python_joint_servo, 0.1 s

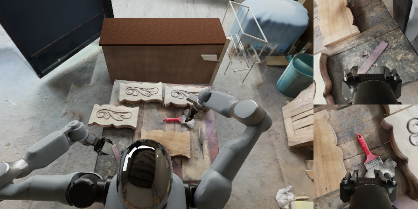R joints 49 61 -123 81 80 -23 -37, 542 -220 83, 7 23 -97, 92 -38 -2, 45. L joints 130 -5 -71 -121 -9 0 58, 296 261 74, 5 -44 -90, -92 33 -21, 65. Camera -118 -22 1235, 55 1 -83, 6 -100 3
right.servo_j([0.857, 1.056, -2.142, 1.420, 1.403, -0.403, -0.640])
right.gripper.move(0.045)
left.servo_j([2.277, -0.080, -1.231, -2.110, -0.155, 0.003, 1.019])
left.gripper.move(0.065)

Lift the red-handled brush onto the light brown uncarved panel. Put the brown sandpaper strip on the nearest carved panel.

right.servo_j([0.802, 1.149, -2.136, 1.286, 1.260, -0.231, -0.796])
right.gripper.move(0.047)
left.servo_j([2.298, 0.163, -1.207, -2.087, -0.127, -0.061, 1.021])
left.gripper.move(0.056)
